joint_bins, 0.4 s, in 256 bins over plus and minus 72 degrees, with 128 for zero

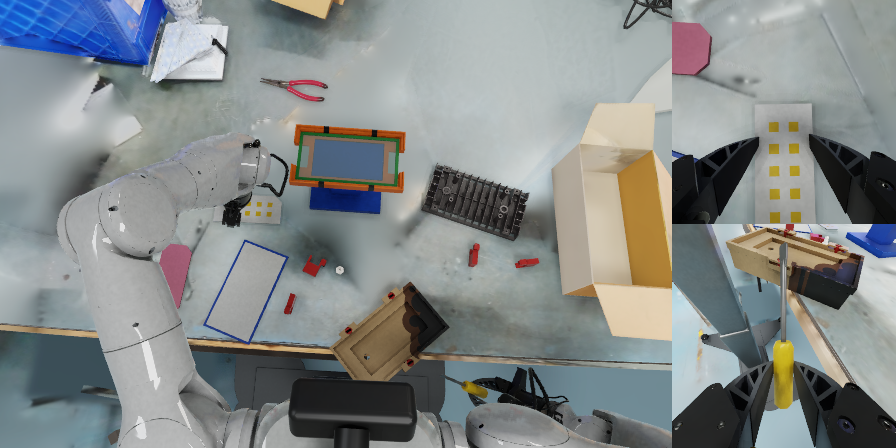R joints -72 22 -14 -121 13 -31 -3, 76 -286 1, 29 63 -72, 94 -34 8, 22. L joints -21 -70 68 -80 125 -28 42, 460 282 18, 0 25 -97, 100 0 0, 70. Camera 99 18 1038, 31 2 -95, 5 -100 0

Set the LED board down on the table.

134 149 174 116 146 150 182 0 129 127 128 129 128 128 128 234
